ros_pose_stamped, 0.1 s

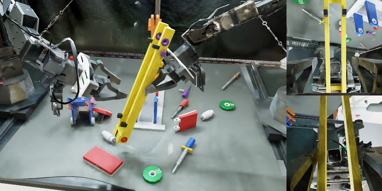R -150 -12 214, -34 71 -62, -91 -42 1, 48. L -181 45 218, 34 -72 -61, 91 42 1, 62. Camera -745 -87 587, 82 11 -56, 13 -99 0
right_pose: {position: {x: -0.1499, y: -0.0124, z: 0.2140}, orientation: {x: -0.758, y: 0.485, z: 0.370, w: 0.231}}
right_gripper: {position: 0.0477}
left_pose: {position: {x: -0.1805, y: 0.0454, z: 0.2179}, orientation: {x: 0.485, y: 0.755, z: -0.236, w: 0.374}}
left_gripper: {position: 0.0616}

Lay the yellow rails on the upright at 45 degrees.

right_pose: {position: {x: -0.1502, y: -0.0104, z: 0.2150}, orientation: {x: -0.759, y: 0.483, z: 0.370, w: 0.232}}
right_gripper: {position: 0.0034}
left_pose: {position: {x: -0.1749, y: 0.0311, z: 0.2044}, orientation: {x: 0.484, y: 0.753, z: -0.237, w: 0.377}}
left_gripper: {position: 0.0631}
